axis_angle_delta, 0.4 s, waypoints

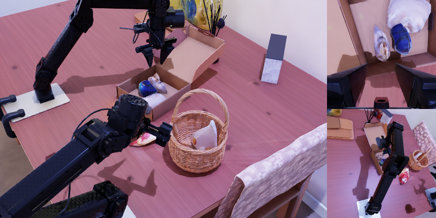R 185 -184 200, 67 58 -46, -57 80 18, 88. L 395 165 113, -8 -2 -100, -99 -10 8, 48. Camera -141 -849 854, 37 67 -64, 87 -49 0

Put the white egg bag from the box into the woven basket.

left position: -0.6 0.3 -7.9; rotation: 0.68 0.74 0.05 0.7; gripper: 4.7
